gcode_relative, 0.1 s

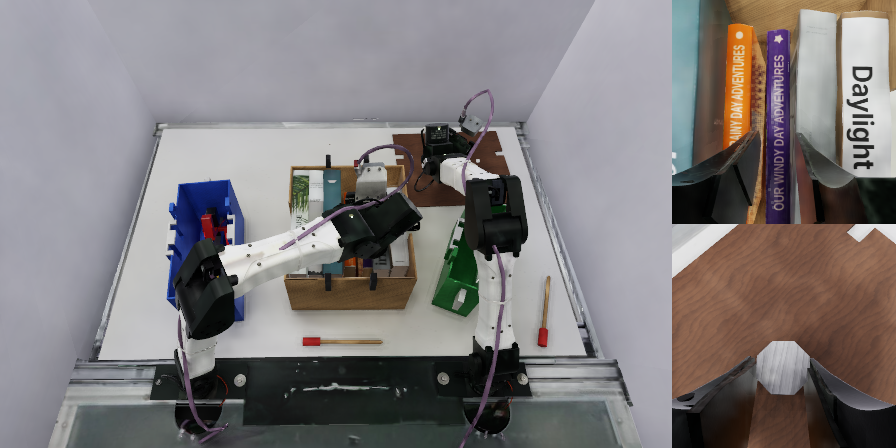R 590 -335 43, 65 -60 -46, -68 -73 -1, 32. L 304 -56 181, 82 -2 -58, 2 -100 5, 29. Camera -162 15 944, 51 -1 -86, -1 -100 0

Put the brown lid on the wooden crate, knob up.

T1 G91 G1 X0.0 Y0.0 Z0.0 A0.0 B0.0 C0.0 S0.0
T2 G91 G1 X-6.6 Y1.0 Z7.6 A0.1 B0.0 C0.2 S29.1
